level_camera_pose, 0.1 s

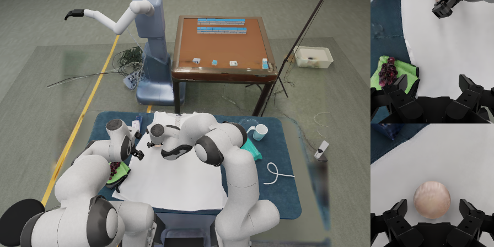R -211 1167 621, -15 95 29, 87 -2 50, 85. L -318 1022 460, 0 100 0, 93 0 -36, 85. Camera 1212, -2 83 55, 100 2 0
R447792405485595529587498550085 L420756365500600500593500464085

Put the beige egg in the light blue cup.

R446794406483594529586500550085
